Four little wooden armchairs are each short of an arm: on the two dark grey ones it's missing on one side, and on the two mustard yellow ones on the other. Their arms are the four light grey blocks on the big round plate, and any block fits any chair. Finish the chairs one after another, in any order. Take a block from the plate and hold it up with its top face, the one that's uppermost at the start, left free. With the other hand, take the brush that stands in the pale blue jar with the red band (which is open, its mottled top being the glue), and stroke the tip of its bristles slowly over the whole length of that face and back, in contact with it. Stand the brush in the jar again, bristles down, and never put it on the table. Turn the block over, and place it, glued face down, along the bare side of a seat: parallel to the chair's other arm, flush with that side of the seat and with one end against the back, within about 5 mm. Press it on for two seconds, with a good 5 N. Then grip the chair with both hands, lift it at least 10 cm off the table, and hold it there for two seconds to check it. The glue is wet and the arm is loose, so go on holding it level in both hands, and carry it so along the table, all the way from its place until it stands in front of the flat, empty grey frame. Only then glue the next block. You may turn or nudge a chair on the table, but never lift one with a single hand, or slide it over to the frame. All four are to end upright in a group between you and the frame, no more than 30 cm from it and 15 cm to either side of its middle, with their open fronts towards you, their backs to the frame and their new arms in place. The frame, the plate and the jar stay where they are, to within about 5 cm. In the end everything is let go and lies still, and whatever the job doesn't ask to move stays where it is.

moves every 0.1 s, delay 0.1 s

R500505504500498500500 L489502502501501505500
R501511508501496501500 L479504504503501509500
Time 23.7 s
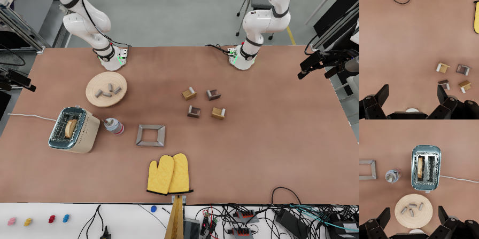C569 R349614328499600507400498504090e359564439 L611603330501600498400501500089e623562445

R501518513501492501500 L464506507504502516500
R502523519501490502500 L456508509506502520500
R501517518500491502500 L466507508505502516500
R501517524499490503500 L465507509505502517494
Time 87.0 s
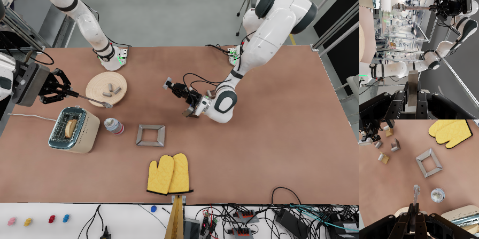C569 R393620326532594515454529416008e349568430 L481646358413474542519404481017e600590402

R486512476502502508493 L518514504493500483490
R487515475502502508493 L520515504493500481490
R486517474502502510493 L521518504492500479490
R489510479501502507493 L516513504494500483490
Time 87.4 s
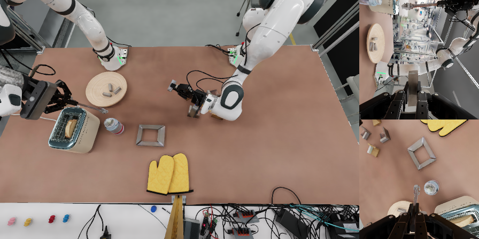C569 R388629321522596518450527418008e345573422 L486653358410493543502401488017e603584406

R491513479501502506493 L517513503493499481490
R490516480500502506493 L519516504493499479490
R491521483500502505493 L522521503491499475490
R495524485499501504493 L525520503491499474490
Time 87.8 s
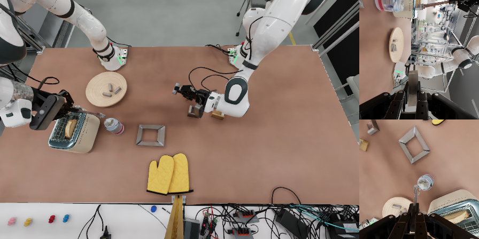C569 R384638317514597521446526420008e344577416 L492660358410514541483402496017e604579412

R499525487 L526520503490498474490
R500527488497501501493e490506495 L526519503490498475490
R500516490496501501493e492504498 L527520503490498475490
R500505492496501501493 L527520503491498475490
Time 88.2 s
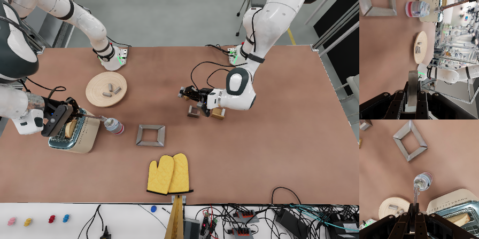C569 R383648315512596523446526420008e343579413 L499669358417541537458409505017e605574419

R499495492496501500493 L527520502491498474490
R499490492496501500493 L526520501491498475490
R499490492496501500493 L526520501491498475490
R499490492496500500493 L525520501490498475490
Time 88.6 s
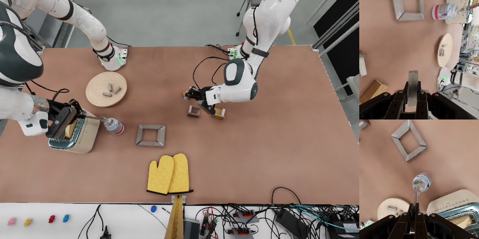C569 R383650315512597523445526420008e341580413 L507677358430565531435425513017e605571425

R499491493497500500493 L526520501490497475490
R499494495 L526519501490497475490
R499496496 L526519501491497476490
R500498498 L527519501491497476490
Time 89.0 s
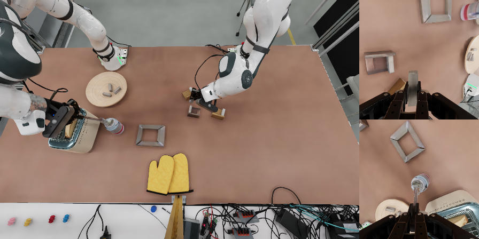C569 R383648314512597520445524420008e341580413 L515686357450584522418446519017e604569429

R500499499 L527520500491497476490
L527520499490497476490
L526520499490497476490
L526521498490497476490
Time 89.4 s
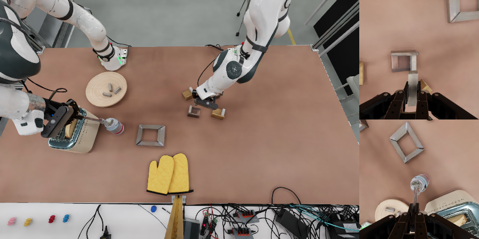C569 R383648314512597520445523420008e341580413 L524694358473596512407471522017e603569431

L522524496491497479490
L517525494493497483490
L512526492495497487490
L508523491496497491490
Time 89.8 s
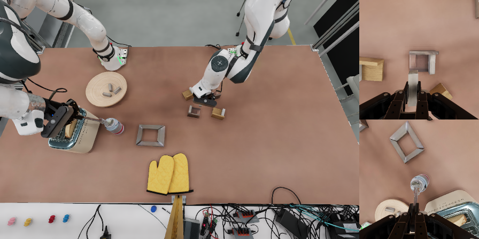C569 R383648314512597520445523420008e341580413 L530700358493600503403493523017e601569431

L504520490497498494490
L502516490498498496490
L500513490498498497490
L500511489498498498490
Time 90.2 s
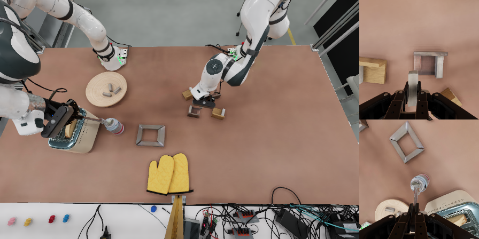C569 R383648314512597520445523420008e341580413 L532707358498600502403498522017e598571429

L499510489498498498490
L499510490498498498490
L499510490499498498490
L499508491499498498490
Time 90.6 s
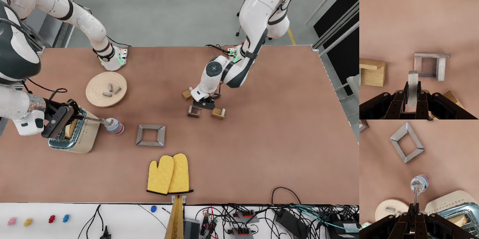C569 R383648314512597520445524420008e341580413 L532709357498600501402498522017e597572427

L499505491499498498490
L498503490499498498490
L498501490499498498490
L498500490498498498490
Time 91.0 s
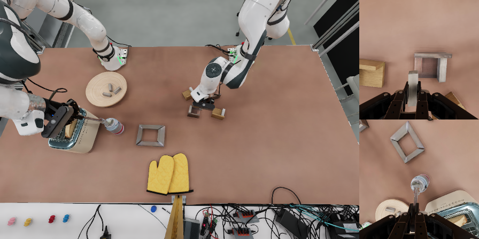C569 R383648314512597520445524420008e341580413 L532711357498600501402498522017e596573427

L498500491
L498501494
L498501497
hold
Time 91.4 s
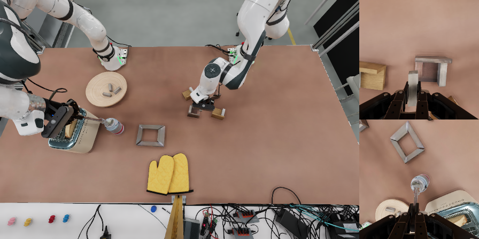C569 R383648314512597520445524420008e341580413 L532711355499600499402499520017e595573426

hold
L502499501
L502499502
L502498502
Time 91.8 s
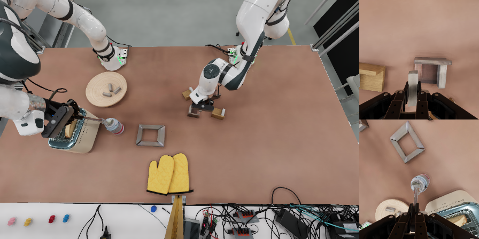C569 R383648314512597520445524420008e341580413 L531711355500600499402500520017e594574426

L502498502
L501498502
L501498501
L501498501
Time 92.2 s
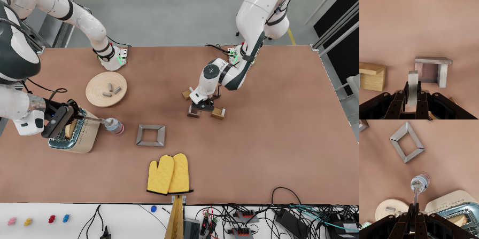C569 R383648314512597520445524420008e341580413 L532711355500600500402500520017e594574426

L501498501
L501498501
L501498501
L501498501
L501498501
L501498501
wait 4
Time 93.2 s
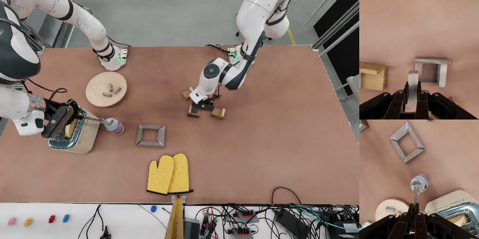C569 R383648314512597520445524420008e341580413 L532711355500600500402500520017e595574426

hold
R503507502
R505515503500500499493
R505525504
R505534504
R504539504
R502541504
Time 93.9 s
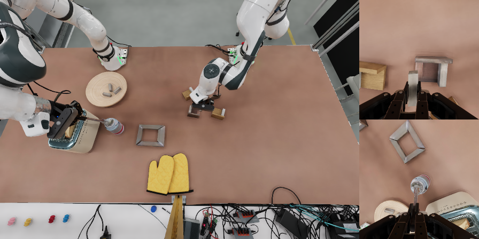C569 R384653314512597521446524420008e341580413 L532711355500600500402500520017e595574426

R501541505
R500542505
R499544507
R499547508e484506501
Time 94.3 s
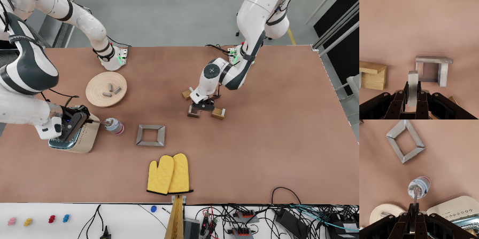C569 R385664314513597521446525419008e339582412 L532711355500600500402500520017e595574426

R499547510e483506500
R501547510
R502539509
R502532507
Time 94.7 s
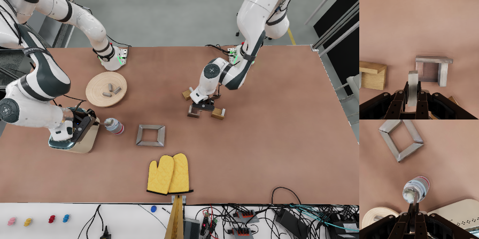C569 R385677316512597521447524419008e337584411 L532711355500600500402500520017e595574426

R500520505 L495503499500501500490
R499512504 L491506499500502500490
R498506504499503499519 L491506498
R497505503499503500519 L493506497
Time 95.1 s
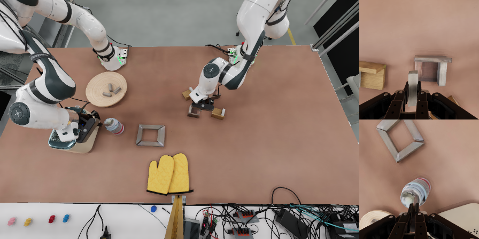C569 R386682316513597521447525419008e335585409 L531711356500600500402500521017e595574426

R497504504499502500519 L495506496
R498502504500501500507 L496506495
R499500504 L496506495
R500499502 L496506495
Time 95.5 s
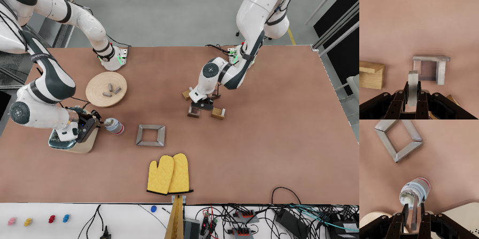C569 R385684317514597521445525420027e334585410 L531711356500600500402500521017e595574426

L496506495
L495505495
L496504495
L496502496
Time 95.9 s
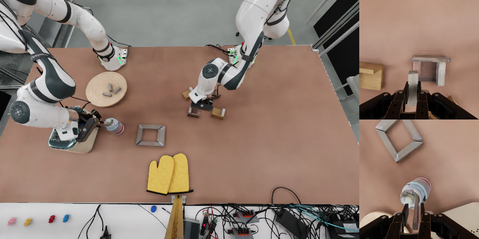C569 R386684317514597521445525420027e334585410 L530712356500600500402500521017e594574426

L498500497
R499500500500500501518 L499507497
R499500500500500501518 L500514498
R498492498500500500517 L500522497
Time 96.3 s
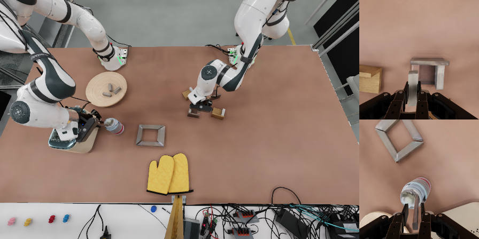C569 R386684317514597521445525420034e334585410 L529713355500600500402500522017e593576424

R498484497 L500527496
R496471494 L500525495
R494461493 L501521495
R494464494 L501513496
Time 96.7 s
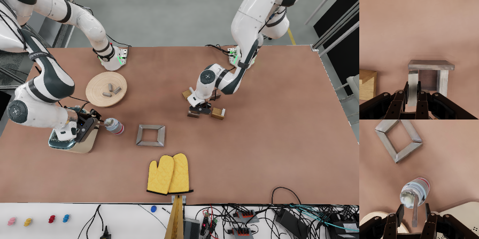C569 R385681316513597520445524420044e334585411 L529721354500600500402500522017e590578422

R495465496 L501507497
R497469498 L501502498
R499471499 L501501499
R500473499502499498500
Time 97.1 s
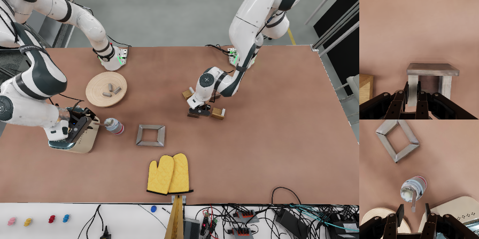C569 R383673314511598519444522420044e335584411 L529724353501600500402501522017e588581420

R502478500502499497500
R503480501502499497500 L502501500
R504482502502499497500 L501502500
R504482502502498497500 L501503500
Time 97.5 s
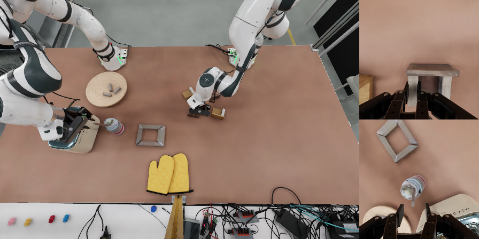C569 R382668313511598518443521420044e335583412 L529724353500600500402500522017e588581419

R504481502503498497500e501501498 L501503500
R504481502503498497500e501502498 L501503500
R504483501502498496500 L500502500
R505487501502499496500
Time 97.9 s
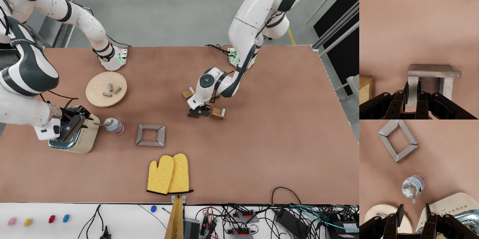C569 R381665313510598519443521420044e336583412 L529725353500600500402500522017e588581419

R504491501502499496500
R504493503503498496500
R504493503503498496500
R504493503502498496500
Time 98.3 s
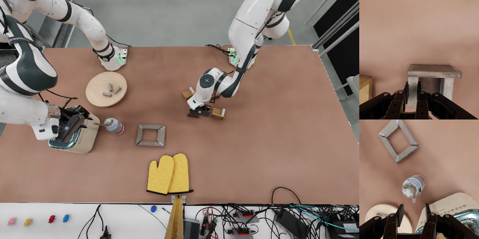C569 R381664312510598518443521420044e336583412 L529725353500600500402500522017e588581419

R505494501502498496500
R506496501502499496500
R505498501501499497500
R504501500
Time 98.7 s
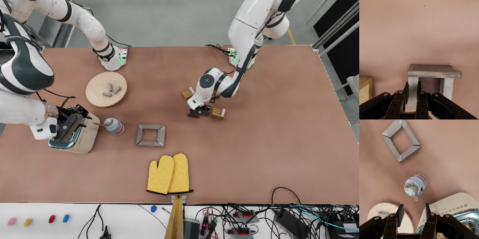C569 R382662313512597520445523420044e336583412 L529725353500600500402500522017e588581419

R503502499
R502503499
R502503499
R501502499
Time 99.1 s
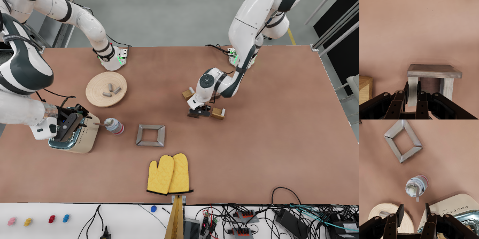C569 R382662313513597520445524420044e336583412 L529725352500600500402500522017e588581419

R500502498
R500501498
hold
hold
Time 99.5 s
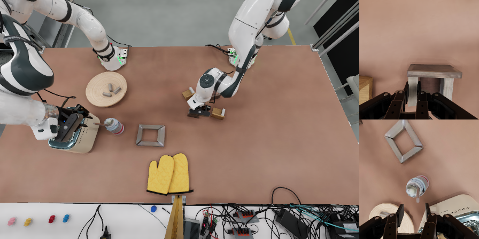C569 R383662313514597521446525420044e336583411 L529725352500600500402500522017e588581419

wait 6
L500503500
L500505500
L500508500
L500511499
L500512499
L500513499
L500513499
L500513499
L500513499
L500513499
L500513499
L500513499
L500513499
L500513499
L500513499
L500513499
L500513499
L500513499
L500513499
L500513499
L500513499
L500513499
L500513499
L500513499
L500513499
L500513499
L500513499
L500513499
L500513499
L500513499
L500513499
L500513499
L500513499
L500513499
L499514499
L499515498
L499516498
L499517498
L499517498
L499518497
L499518497
L499518497
L499518497
L499518497
L499518497
L499518497
L499518497
L499518497
L499518497
L499518497
L499518497
L499518497
L499518497
L499518497
L499518497
L499518497
L499518497
L499518497
L499518497
L499518498
L499518497
L499518497
L499518497
L499518497
L499518498
L499518498
L499518497
L499518497
R502497500e501499501 L499518497
R507488500498500498500e500496505 L499518498
R514475500495499495500e500491512 L499518497
R523459501492498492500e499485520 L499518497
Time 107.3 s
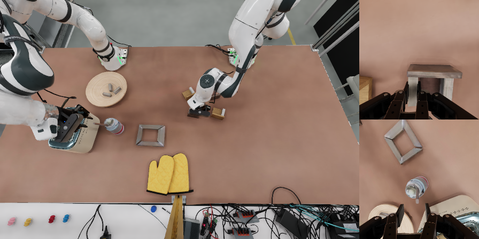C569 R384662312514597519446524419044e336583412 L529725352500600500402500522017e588581419

R531444505489498490500e500478530 L499518497
R539433511487497488500e502472538 L499518498
R547429518486495487500e507468546 L499518497
R554431525485494488500e514466551 L499518497
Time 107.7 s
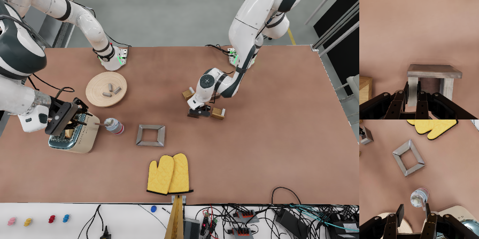C569 R394645311523597507449518416044e336579418 L529725352500600500402500522017e588581419

R559439530485492489500e521465553 L499518497
R564451533485491491500e529467553 L499518498
R567467534487491494500e537470550 L499518497
R569487533489491496500e544474545 L499518497
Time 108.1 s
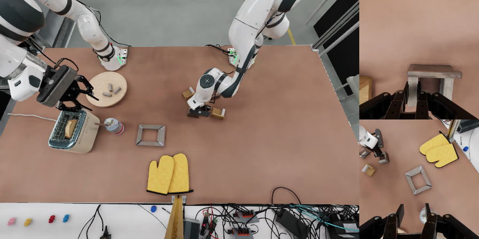C569 R414622318535593493457509410044e340570431 L529725352500600500402500522017e588581419

R570507531491492498500e551478539 L499518497
R568527528494493499500e555483532 L499518497
R563546524497494501500e557488523 L499518498
R556562519499495501500e557494513 L499518498
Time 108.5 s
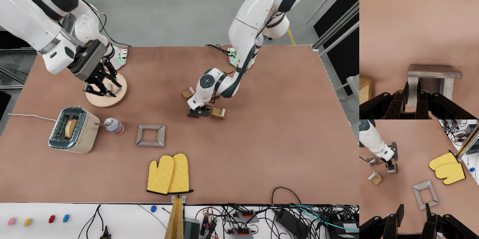C569 R438620329538591486465501406044e352564442 L529725352500600500402500522017e588581419

R549572515502496501500e554498505 L499518497
R540578513504498500500e549502498 L499518497
R531578511505499499500e542505493 L499518497
R523574510506500498500e535506489 L499518497
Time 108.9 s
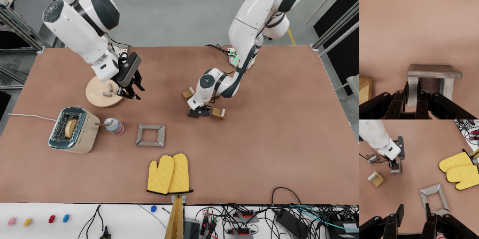C569 R454641336535593489468501405044e367563444 L529725352500600500402500522017e588581419

R517566510506500497500e527507488 L499518498
R512555510506500497500e520506488 L499518498
R508542507505500496500e514505490 L499518497
R504527504504500496500e507504492 L499518498
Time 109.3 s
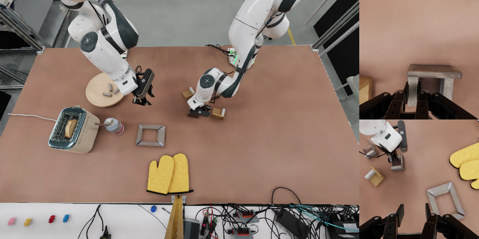C569 R460661340534594494468505406044e376565441 L529725352500600500402500522017e588581419

R501513500502500495500e502502495 L499518498
R500503498501500495500 L499518497
R500499498501500495500 L499518497
R500498499501500496500 L499518498
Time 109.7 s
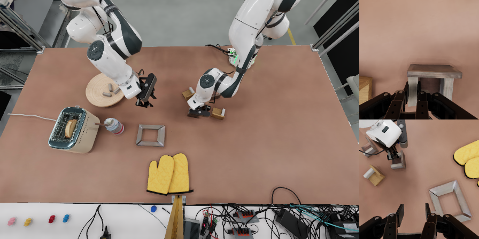C569 R461667341534594495467507406044e378566440 L529725352500600500402500522017e588581419

R500498499501500496500 L499518497
R500498499501500496500 L499518498
R499498499501500496500 L499518497
L499518497
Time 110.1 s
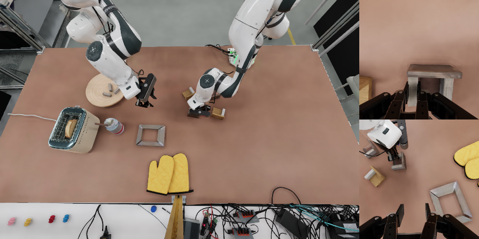C569 R461667341536593496467508406044e378566440 L529725352500600500402500522017e588581419

L499518498
L499518497
R501500503 L499518497
R501499502 L499518497
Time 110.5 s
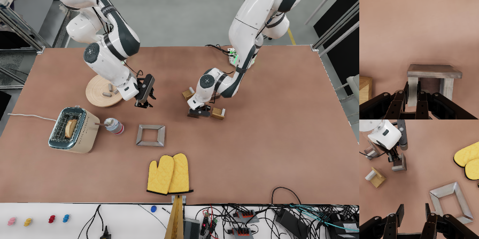C569 R461667340537593496467509406044e378566439 L529725352500600500402500522017e588581419

L499518498
L499518498
L499518498
L499518498
L499518498
L499518498
L499518498
L499518498
L499518497
L499518498
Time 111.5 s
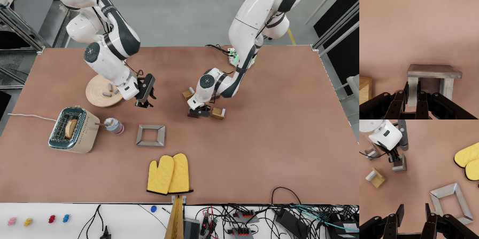C569 R461666341538593496467509406044e378566440 L529725352500600500402500522017e588581419

L499518498
L499510498
L499502498
L499502498501500500530
L499502498501500500530
L499502498501500500531
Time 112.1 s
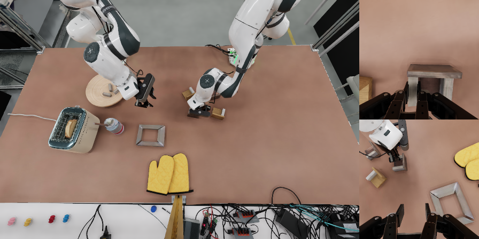C569 R461666341538593496467509406044e378566440 L529725352500600500402500522021e588581419

L499503499501500500522
L499503500501500500509
L499503500
L500502500
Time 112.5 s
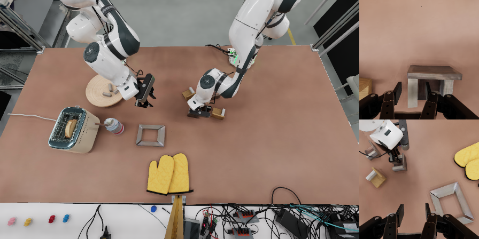C569 R461666341538593496467509406044e378566440 L529726352500600500402500522048e588582418

hold
hold
hold
L501499501
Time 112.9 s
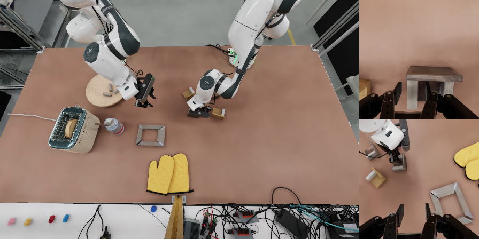C569 R461666341538593496467509406044e378566440 L529726351500600500402500522048e588582418

L501499502
R504503502 L502486503
R507505502499499500500 L503474504
R512508503 L504459504499502500500
R515511503498499499500 L506447505498505501500
R514511501 L507451506498505502500
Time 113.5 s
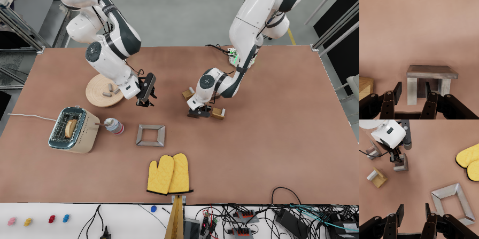C569 R462667342538592497468509406044e378566440 L528722351500600501403500523048e589580419

R518516501497499498500 L509461506497511504500
R523519501497499498500 L511474506496517505500
R528523502496498498500 L512485505495521506500
R532527502496497498500 L510491503494523508500
